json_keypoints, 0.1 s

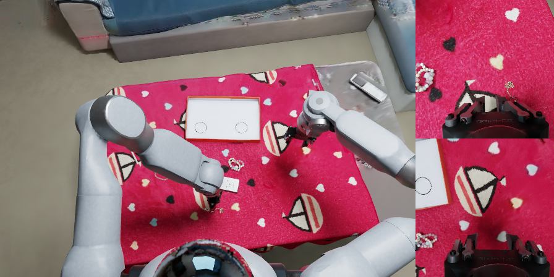R 442 -302 164, 0 0 -100, -20 -98 0, 49. L 282 -37 63, -1 -15 -99, -98 22 -2, 19. Camera 58 -13 1292, 34 1 -94, -1 -100 -2
{"right": {"points": [441.5, -302.5, 284.4, 448.6, -268.6, 164.4, 434.6, -336.1, 164.4]}, "left": {"points": [283.5, -19.0, 181.3, 263.3, -32.4, 62.2, 301.3, -40.9, 63.1]}}

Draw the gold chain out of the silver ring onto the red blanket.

{"right": {"points": [441.6, -302.3, 284.5, 448.7, -268.3, 164.4, 434.6, -336.5, 164.5]}, "left": {"points": [268.2, -21.7, 175.2, 246.1, -32.5, 56.1, 283.8, -43.7, 56.7]}}
